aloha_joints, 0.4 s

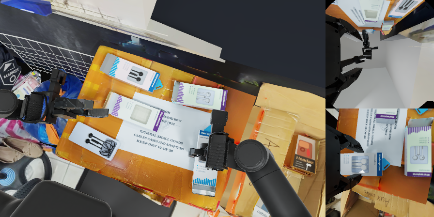R joints -104 -62 115 -111 -154 53 -59, 350 -243 34, -1 0 -100, 28 -96 -1, 80. L joints -80 87 -118 -126 138 18 -48, 323 111 205, 37 -90 24, -9 22 97, 99. Camera 246 -118 1001, 19 9 -98, 44 -90 0
[-1.400, 1.516, -2.065, -2.206, 2.412, 0.308, -0.835, 0.92, -1.815, -1.075, 2.010, -1.937, -2.688, 0.929, -1.031, 0.74]

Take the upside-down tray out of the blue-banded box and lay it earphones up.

[-1.400, 1.516, -2.065, -2.206, 2.412, 0.308, -0.835, 0.92, -1.891, -0.976, 1.894, -1.834, -2.614, 1.125, -0.900, 0.61]
